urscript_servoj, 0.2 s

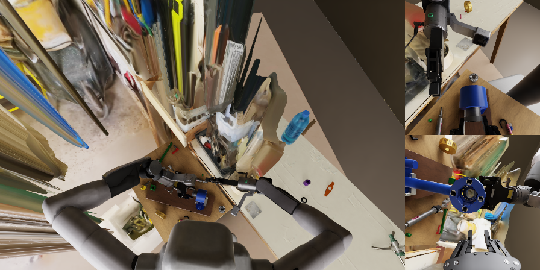R joints 48 56 -83 -94 -57 -31 -31, 373 -8 132, 13 98 -13, -14 15 98, 22. L joints -92 59 115 -111 -46 13 -46, 316 68 104, -13 -62 -77, -98 21 -1, 35. Camera 37 12 1202, 47 2 -88, 5 -100 1
servoj([0.8385, 0.9847, -1.4487, -1.6399, -0.9967, -0.5425, -0.5346]) # right
rq_move(176) # right
servoj([-1.5983, 1.0236, 2.0034, -1.9334, -0.7952, 0.2192, -0.8078]) # left
rq_move(129) # left

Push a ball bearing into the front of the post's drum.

rq_move(179) # right
servoj([-1.5958, 1.0203, 2.0031, -1.9353, -0.7986, 0.2197, -0.8057]) # left
rq_move(255) # left
